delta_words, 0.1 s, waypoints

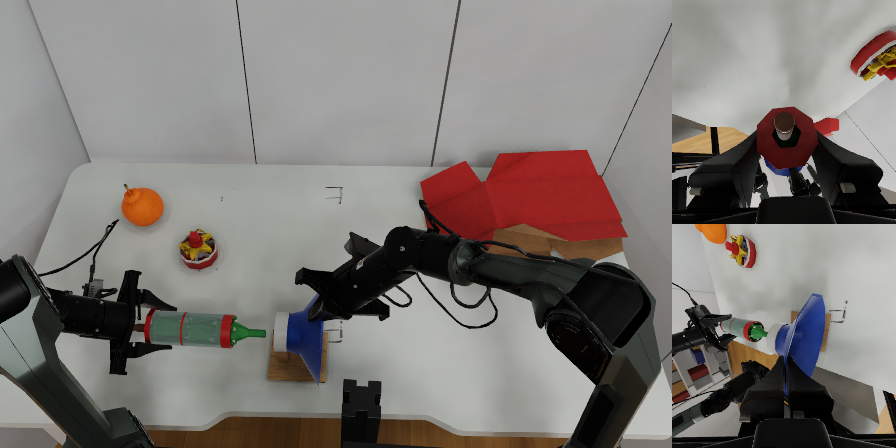R -30 822 465, -60 80 2, 80 60 -4, 2. L -287 890 475, 67 70 24, 6 -37 93, 56. Camera 980, 0 79 62, 100 0 0

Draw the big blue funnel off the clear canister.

R near 1 tipaway 0 close 2 L left 11 up 2 ccw 1 tipright 1 close 41
